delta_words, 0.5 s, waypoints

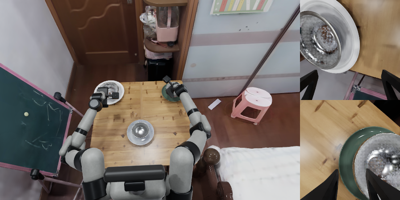R 129 1043 777, -31 83 47, 73 -11 68, 38. L -315 1025 703, -1 91 41, 4 41 -91, 89. Camera 1148, -1 83 56, 100 1 0

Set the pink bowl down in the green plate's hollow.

R right 14 up 40 near 47 tipnear 1 tipright 1 open 52 L right 0 open 1
